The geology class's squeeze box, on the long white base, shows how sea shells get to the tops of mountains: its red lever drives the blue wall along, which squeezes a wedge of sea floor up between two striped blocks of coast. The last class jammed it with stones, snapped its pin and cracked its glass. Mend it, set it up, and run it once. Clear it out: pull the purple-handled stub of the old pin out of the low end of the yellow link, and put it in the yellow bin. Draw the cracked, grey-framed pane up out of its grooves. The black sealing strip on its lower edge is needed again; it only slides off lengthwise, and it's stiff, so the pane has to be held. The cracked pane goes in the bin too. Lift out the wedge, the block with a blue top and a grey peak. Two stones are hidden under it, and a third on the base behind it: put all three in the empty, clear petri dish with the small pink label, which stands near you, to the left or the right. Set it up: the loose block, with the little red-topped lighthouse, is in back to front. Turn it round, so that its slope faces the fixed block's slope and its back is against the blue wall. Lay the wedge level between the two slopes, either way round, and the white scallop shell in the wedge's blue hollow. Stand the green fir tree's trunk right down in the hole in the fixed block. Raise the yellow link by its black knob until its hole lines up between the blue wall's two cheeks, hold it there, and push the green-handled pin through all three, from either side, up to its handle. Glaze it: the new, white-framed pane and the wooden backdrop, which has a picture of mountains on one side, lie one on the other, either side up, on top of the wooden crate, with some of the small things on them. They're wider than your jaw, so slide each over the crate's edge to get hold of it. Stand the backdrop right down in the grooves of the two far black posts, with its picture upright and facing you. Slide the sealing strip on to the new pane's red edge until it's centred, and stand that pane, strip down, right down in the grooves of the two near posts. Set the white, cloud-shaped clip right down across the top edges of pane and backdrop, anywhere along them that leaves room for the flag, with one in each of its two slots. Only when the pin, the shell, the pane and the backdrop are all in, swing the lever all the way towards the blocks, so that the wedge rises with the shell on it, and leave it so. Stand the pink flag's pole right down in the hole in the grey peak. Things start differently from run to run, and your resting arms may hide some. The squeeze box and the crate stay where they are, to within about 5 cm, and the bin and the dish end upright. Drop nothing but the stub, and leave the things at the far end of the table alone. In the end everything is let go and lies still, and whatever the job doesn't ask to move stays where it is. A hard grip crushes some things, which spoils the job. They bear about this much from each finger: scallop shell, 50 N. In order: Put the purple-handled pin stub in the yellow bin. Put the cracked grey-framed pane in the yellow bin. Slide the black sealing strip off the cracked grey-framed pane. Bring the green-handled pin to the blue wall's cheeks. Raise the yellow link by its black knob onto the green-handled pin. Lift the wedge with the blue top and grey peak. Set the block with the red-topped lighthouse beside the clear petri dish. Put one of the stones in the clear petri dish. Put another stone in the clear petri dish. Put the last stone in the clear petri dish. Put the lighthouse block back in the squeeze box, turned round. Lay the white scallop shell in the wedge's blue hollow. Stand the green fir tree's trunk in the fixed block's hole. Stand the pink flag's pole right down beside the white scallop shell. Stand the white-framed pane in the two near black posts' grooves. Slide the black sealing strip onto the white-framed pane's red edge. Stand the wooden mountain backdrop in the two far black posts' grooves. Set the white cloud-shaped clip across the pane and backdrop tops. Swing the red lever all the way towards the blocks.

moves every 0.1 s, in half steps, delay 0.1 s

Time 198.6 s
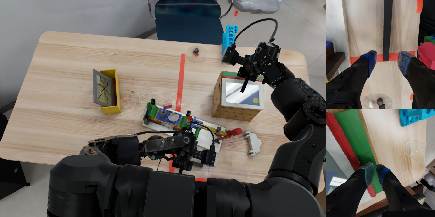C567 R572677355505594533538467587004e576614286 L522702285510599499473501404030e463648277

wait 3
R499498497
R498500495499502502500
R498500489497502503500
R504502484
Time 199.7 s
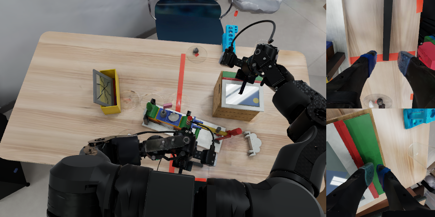C567 R570677352504595532536469588004e578614285 L522702285510599499473501404030e463648277

R499502480495502502500
R499502480495502502500
R499502485495502502500
R499502485495502502500
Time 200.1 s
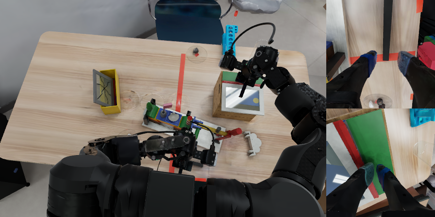C567 R570677349504596529537472589004e580614283 L522702285510600499473501404030e463648277

R499502480494502504500e509514486
R500502483496502505500e507516488
R500502487
R501502492
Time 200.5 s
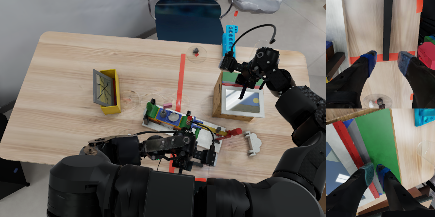C567 R569677347503596527537474589004e581615282 L522702285510600499473501404030e463648277

R502502494
R504502495
R504502495
R504502495
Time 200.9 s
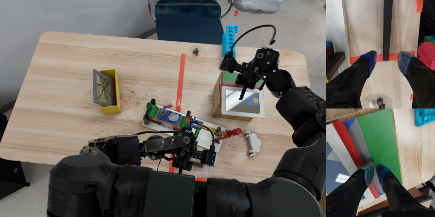C567 R569677347502596527537474589004e581615282 L522702285510600499473501404030e463648277

R503502497
R503502497
hold
hold
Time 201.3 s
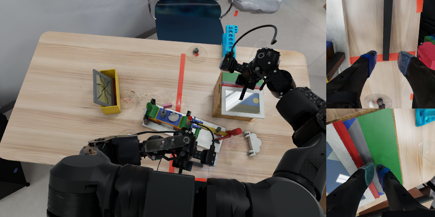C567 R569677346502596527538474589004e581615281 L522702285510600499473501404030e463648277

R502500501
R502498505501500498500
R504488508503500497500
R505476510506500496500
R504462499514500497500
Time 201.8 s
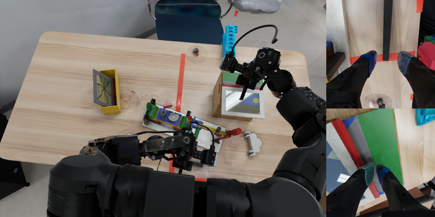C567 R570677346503597526538475589004e582615280 L522702285510600499473501404030e463648277

R502450488523498500500
R501448468533494503536e560504424
R498454452539490504536e560504405
R495470468525492503522
